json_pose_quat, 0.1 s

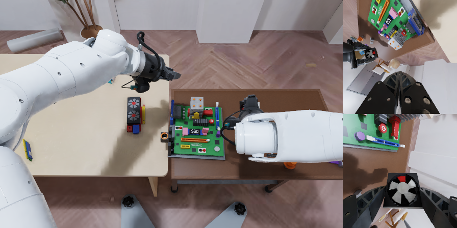R 511 -186 150, 71 -20 -67, 70 13 70, 64. L 585 74 235, 32 -69 -65, 69 64 -34, 0. Camera 85 64 814, 51 3 -86, 5 -100 0
{"right": {"position": [0.511, -0.186, 0.150], "rotation": [0.359, 0.631, 0.661, 0.188], "gripper": 0.064}, "left": {"position": [0.585, 0.074, 0.235], "rotation": [0.290, 0.299, 0.858, -0.300], "gripper": 0.000}}

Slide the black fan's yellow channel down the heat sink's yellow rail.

{"right": {"position": [0.509, -0.157, 0.158], "rotation": [0.366, 0.579, 0.708, 0.171], "gripper": 0.023}}
